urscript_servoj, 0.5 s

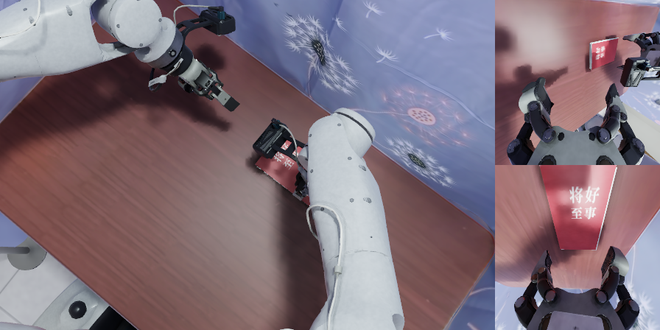R joints 1 -88 -36 -40 -8 -43 50, 519 -89 56, 0 0 -100, 100 -4 0, 100. L joints 16 -54 -9 -62 -22 4 -55, 527 149 123, 13 -55 -82, -13 -83 54, 101. Camera 311 -64 956, 16 10 -98, 58 -81 1
servoj([0.0153, -1.5428, -0.6344, -0.6942, -0.1354, -0.7570, 0.8665]) # right
rq_move(44) # right
servoj([0.2829, -0.9440, -0.1510, -1.0774, -0.3874, 0.0698, -0.9600]) # left
rq_move(42) # left

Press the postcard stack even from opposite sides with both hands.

servoj([0.0207, -1.5375, -0.6308, -0.7038, -0.1294, -0.7508, 0.8704]) # right
rq_move(48) # right
rq_move(47) # left
